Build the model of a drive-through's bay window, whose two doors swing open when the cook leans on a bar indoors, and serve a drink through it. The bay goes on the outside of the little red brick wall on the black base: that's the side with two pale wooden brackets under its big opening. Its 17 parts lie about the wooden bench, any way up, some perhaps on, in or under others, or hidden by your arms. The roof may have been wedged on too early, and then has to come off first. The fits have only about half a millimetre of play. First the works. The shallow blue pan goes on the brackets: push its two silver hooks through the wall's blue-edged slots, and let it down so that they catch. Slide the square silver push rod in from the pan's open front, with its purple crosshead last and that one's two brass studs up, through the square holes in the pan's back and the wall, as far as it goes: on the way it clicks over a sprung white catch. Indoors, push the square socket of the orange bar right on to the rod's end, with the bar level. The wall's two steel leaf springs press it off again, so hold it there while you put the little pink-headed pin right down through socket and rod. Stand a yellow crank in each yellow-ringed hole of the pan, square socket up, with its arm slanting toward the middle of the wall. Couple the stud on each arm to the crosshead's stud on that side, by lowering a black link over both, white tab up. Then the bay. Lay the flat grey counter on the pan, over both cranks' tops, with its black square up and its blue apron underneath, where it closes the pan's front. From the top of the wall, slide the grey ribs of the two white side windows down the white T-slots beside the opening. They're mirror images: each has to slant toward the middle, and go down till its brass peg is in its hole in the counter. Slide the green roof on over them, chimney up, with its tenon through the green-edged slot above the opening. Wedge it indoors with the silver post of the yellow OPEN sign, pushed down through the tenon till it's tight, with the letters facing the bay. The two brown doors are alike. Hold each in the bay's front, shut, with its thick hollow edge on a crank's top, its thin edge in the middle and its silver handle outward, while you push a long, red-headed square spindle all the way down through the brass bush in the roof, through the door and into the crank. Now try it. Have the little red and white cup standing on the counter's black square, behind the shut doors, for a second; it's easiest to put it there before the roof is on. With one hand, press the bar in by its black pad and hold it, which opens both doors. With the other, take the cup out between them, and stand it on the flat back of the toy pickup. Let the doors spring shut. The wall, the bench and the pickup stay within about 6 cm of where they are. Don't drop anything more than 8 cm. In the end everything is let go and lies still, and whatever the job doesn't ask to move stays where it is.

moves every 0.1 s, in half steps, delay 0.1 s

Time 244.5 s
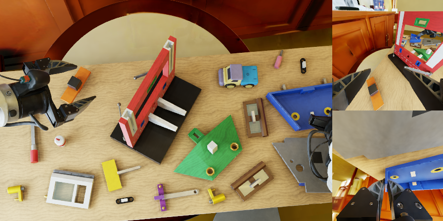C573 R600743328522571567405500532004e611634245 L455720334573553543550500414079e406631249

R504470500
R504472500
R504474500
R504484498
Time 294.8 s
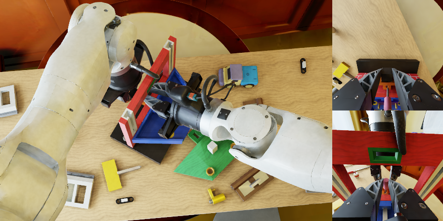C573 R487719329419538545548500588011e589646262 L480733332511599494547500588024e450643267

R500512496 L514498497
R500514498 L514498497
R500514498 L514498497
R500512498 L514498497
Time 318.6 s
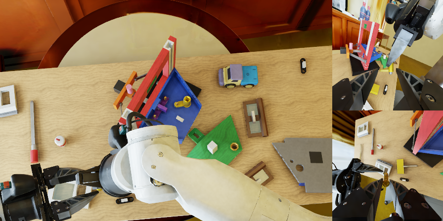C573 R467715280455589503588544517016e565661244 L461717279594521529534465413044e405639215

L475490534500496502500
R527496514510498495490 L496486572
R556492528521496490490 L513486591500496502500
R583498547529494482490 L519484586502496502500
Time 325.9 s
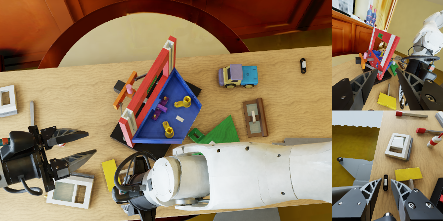C573 R476747274450586492484500599023e572646274 L461714299592523532538465414044e407642223

R498500498502500500477
R500500498502500500477
R498500496500500500491
hold
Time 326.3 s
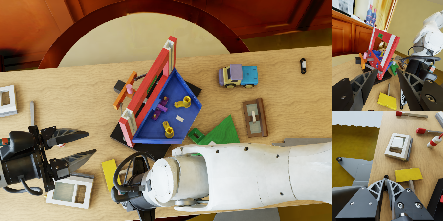C573 R476747275450586493484499599005e572646274 L461714299592523532538465414044e407642223

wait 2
R500494498
R500486498
R500474502
R502468506
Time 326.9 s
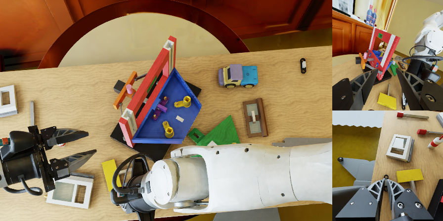C573 R476744273451587492484500599005e573646274 L461714299592523532538465414044e407642223

R502470506
R502474506
R500484506
R500494506
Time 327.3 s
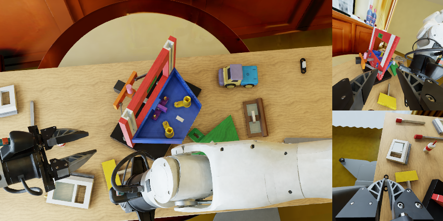C573 R476740274450587492484500599005e575644275 L461714299592523532538465414044e407642223

R502498504
R502498504
R500498504
R500498504
R500498504
R500498504
R500498504
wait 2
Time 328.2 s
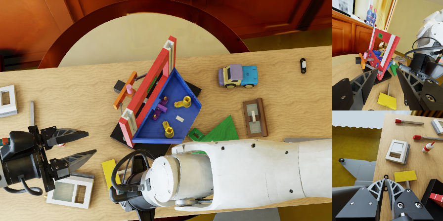C573 R476740274450587493484499599005e576644275 L461714299592523532538465414044e407642223

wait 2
R514478525502508502496
R528458550504514502496
R546442578504520500496
R553432588504524502496
R558434601504536500496
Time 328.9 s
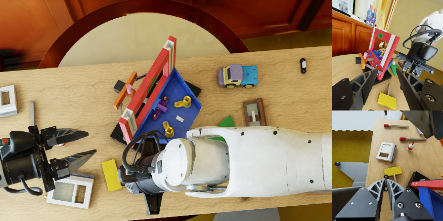C573 R482728287448585501497497600005e585639275 L461714299592523532538465414044e407642223

R562444603502544498496
R554468603496558498496
R550492600490572497496
R535518567490556497496e491538463
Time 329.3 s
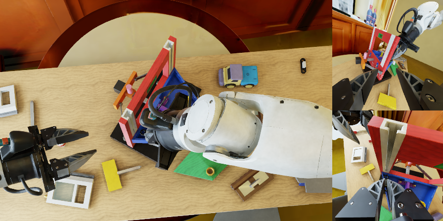C573 R494718312454586522540498592005e591638271 L461714299592523532538465414044e407642223

R519534534492536499496
R506538506494518500496
R498536496496506500496
R496522494
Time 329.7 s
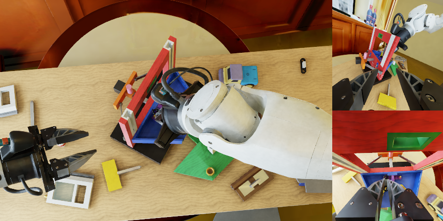C573 R496724317459587527555500584005e589642267 L461714299592523532538465414044e407642223

R498510494
R498504494
R498504496
R498502496
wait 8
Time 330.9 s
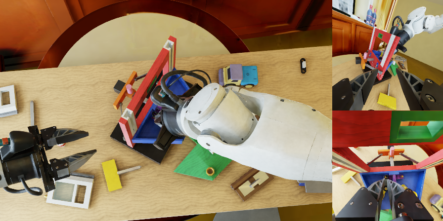C573 R496726316459587526555501584005e589643267 L461714299592523532538465414043e407642223

R500502498
R502504498
R502506498500500502496
R502508500
R506512500
R504512502
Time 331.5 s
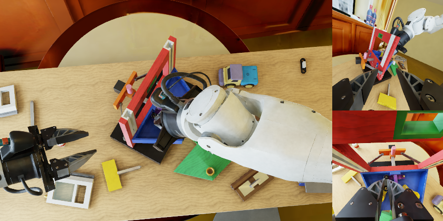C573 R496727316458587526554501584005e589643267 L461714299592523532538465414043e407642223

R502512500
R502512500e497494510
R502512500e497494512
R502510502
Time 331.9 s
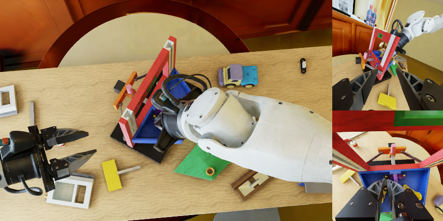C573 R496729316458587527555501584005e588643268 L461714299592523532538465414043e407642223

R502510500
R502508500
R500500500
hold
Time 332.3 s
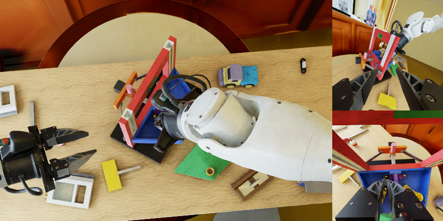C573 R496729316458587526555501584005e588643268 L461714299592523532538465414043e407642223

R502498500
R502500500
hold
R500500500500500500514
R500500500500500500514
R500500500500500500510
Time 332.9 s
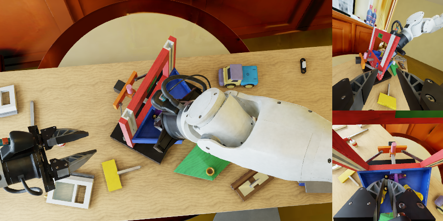C573 R496730316458587526554501584012e588643268 L461714299592523532538465414043e407642223

hold
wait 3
R504490498
R508482497
R524472498500504500500
